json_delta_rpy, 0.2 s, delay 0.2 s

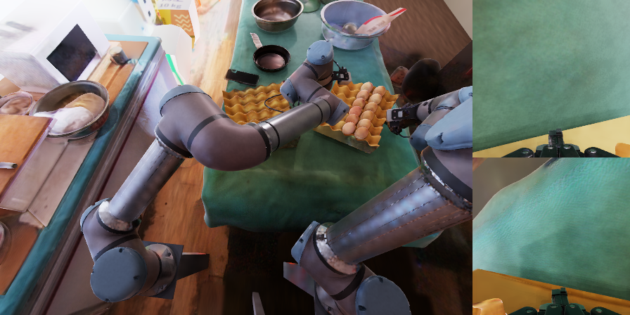R 612 -546 67, 44 5 -90, -82 44 -37, 1. L 723 -301 62, 22 -37 -90, 85 -38 36, 0. Camera 76 -4 740, 44 9 -89, 10 -99 -5

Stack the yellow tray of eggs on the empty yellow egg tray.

{"right": {"position": {"x": -0.1, "y": 2.4, "z": 22.2}, "grip": 0.00}, "left": {"position": {"x": -0.2, "y": 2.7, "z": 22.3}, "rotation": {"roll": -0.1, "pitch": -0.1, "yaw": 0.2}}}
